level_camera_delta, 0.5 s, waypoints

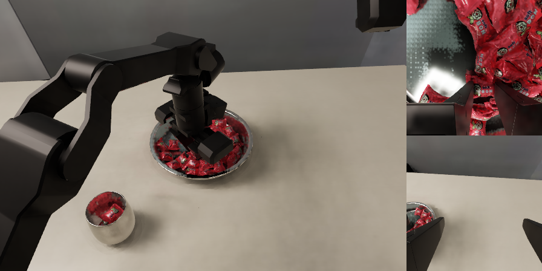R 262 155 381, -8 63 77, 99 1 10, 86. L -32 447 403, 3 100 2, 67 0 -74, 19. Camera 464, -2 70 71, 100 3 0

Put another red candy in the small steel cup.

R500500500 L495462490500500500495
